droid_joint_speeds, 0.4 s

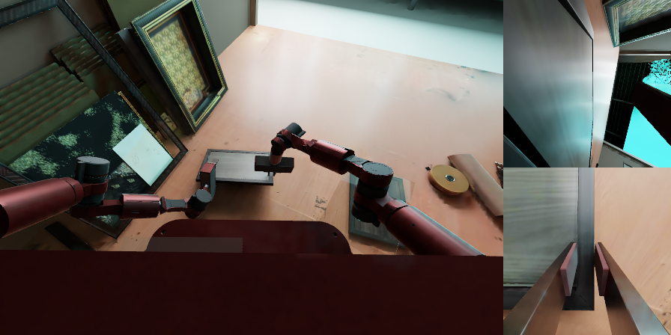R joints 152 -104 -4 21 -114 57 47, 621 -100 90, 23 -1 -97, -5 -100 0, 19. L joints -133 -88 14 52 31 -53 -29, 642 167 80, 90 -14 -41, 40 -6 91, 92. Torso joints 15. Base. Camera 95 0 908, 56 -1 -83, 1 -100 1

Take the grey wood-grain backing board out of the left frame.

[0.00, 0.00, 0.00, 0.00, 0.00, 0.00, 0.00, 1.00, 0.00, -0.11, -0.03, -0.10, -0.04, 0.01, 0.07, 0.00, 0.000, 0.000, 0.000, 0.000]
